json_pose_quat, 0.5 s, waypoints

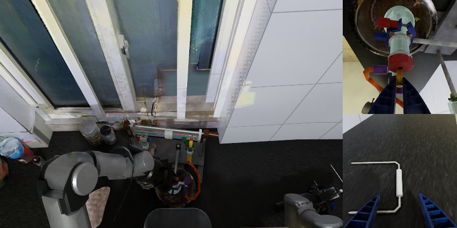R 269 -709 36, 28 -82 -50, -94 -34 4, 61. L 320 -28 193, 5 -50 -87, 100 7 1, 9. Camera 45 -24 1316, 45 1 -89, -1 -100 -2
{"right": {"position": [0.269, -0.709, 0.036], "rotation": [0.302, 0.716, -0.487, 0.399], "gripper": 0.061}, "left": {"position": [0.320, -0.028, 0.193], "rotation": [0.194, 0.659, 0.707, -0.171], "gripper": 0.009}}

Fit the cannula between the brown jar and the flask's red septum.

{"right": {"position": [0.270, -0.709, 0.036], "rotation": [0.301, 0.716, -0.487, 0.399], "gripper": 0.062}, "left": {"position": [0.319, -0.027, 0.192], "gripper": 0.020}}
